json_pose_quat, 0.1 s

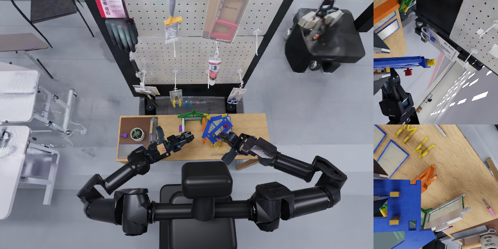R 359 -157 240, 44 47 -77, 47 60 64, 22. L 351 24 301, 44 -89 -10, -68 -40 61, 27. Camera 63 48 1354, 32 -1 -95, -3 -100 0
{"right": {"position": [0.359, -0.157, 0.240], "rotation": [0.136, 0.317, 0.885, 0.314], "gripper": 0.022}, "left": {"position": [0.351, 0.024, 0.301], "rotation": [0.522, 0.722, -0.164, 0.424], "gripper": 0.027}}

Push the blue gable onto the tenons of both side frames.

{"right": {"position": [0.353, -0.139, 0.238], "rotation": [0.148, 0.286, 0.886, 0.334], "gripper": 0.000}, "left": {"position": [0.353, 0.016, 0.299], "rotation": [0.523, 0.721, -0.163, 0.424], "gripper": 0.028}}
